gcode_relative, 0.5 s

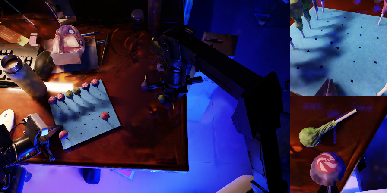R 378 -236 65, -24 11 -96, -38 -93 -2, 3. L 498 123 17, 17 -91 -38, -98 -19 0, 0. Camera 158 -3 766, 36 -21 -91, -51 -86 0

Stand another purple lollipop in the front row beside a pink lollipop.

T1 G91 G1 X4.0 Y59.9 Z23.7 A-6.2 B-18.7 C14.8 S0.0
